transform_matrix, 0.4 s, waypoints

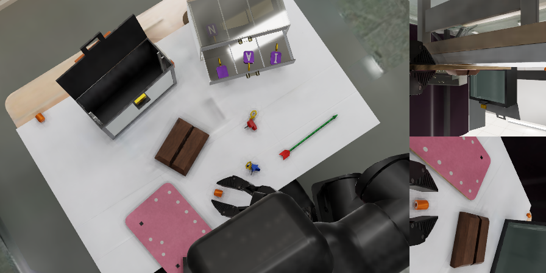R 184 -49 41, 59 50 -64, 64 -77 0, 39. L 86 106 5, 87 -50 0, 0 0 100, 6. Camera 145 22 1338, 14 -9 -99, -54 -84 0
right matrix: 0.488 0.644 0.589 0.184 0.408 -0.765 0.498 -0.049 0.771 -0.002 -0.636 0.041; gripper: 0.039
left matrix: 0.497 -0.002 0.868 0.086 0.868 -0.001 -0.497 0.106 0.001 1.000 0.001 0.005; gripper: 0.006

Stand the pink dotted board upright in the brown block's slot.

right matrix: 0.487 0.644 0.590 0.184 0.410 -0.765 0.497 -0.048 0.771 0.000 -0.637 0.065; gripper: 0.040
left matrix: 0.496 -0.002 0.868 0.086 0.868 -0.001 -0.496 0.106 0.002 1.000 0.001 0.005; gripper: 0.000
